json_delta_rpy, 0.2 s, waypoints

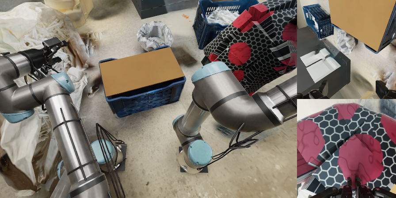R 394 -527 647, 48 15 -86, -78 53 -34, 9. L 339 367 541, 81 -34 -48, -20 61 -77, 88. Camera -159 -7 1038, 48 2 -88, 2 -100 -2

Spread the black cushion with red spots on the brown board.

{"right": {"position": {"x": 26.3, "y": 30.8, "z": -5.8}, "rotation": {"roll": 0.1, "pitch": 0.4, "yaw": -0.2}, "grip": 0.00}, "left": {"position": {"x": 0.1, "y": 0.1, "z": 0.2}, "rotation": {"roll": 0.2, "pitch": -0.2, "yaw": -0.1}}}
